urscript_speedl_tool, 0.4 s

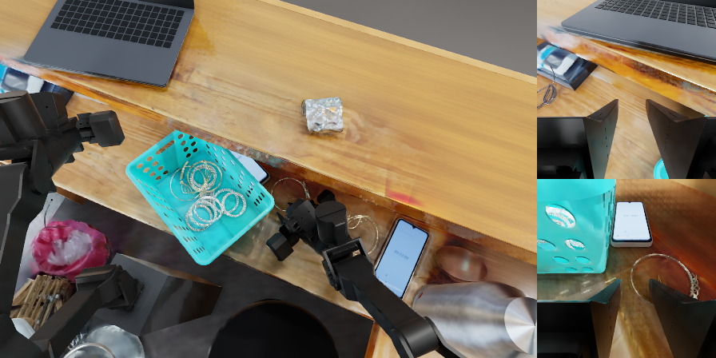R 41 745 194, -54 58 61, 75 0 66, 32. L -372 558 333, -10 61 79, 99 -2 14, 31. Camera 779, 0 94 35, 100 0 0

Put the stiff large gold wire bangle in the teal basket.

speedl(in_tool([-0.014, 0.002, 0.011, 0.00, 0.00, 0.00]), a=5) # right
rq_move(163) # right
speedl(in_tool([0.000, 0.000, 0.000, 0.00, 0.00, 0.00]), a=5) # left
rq_move(161) # left
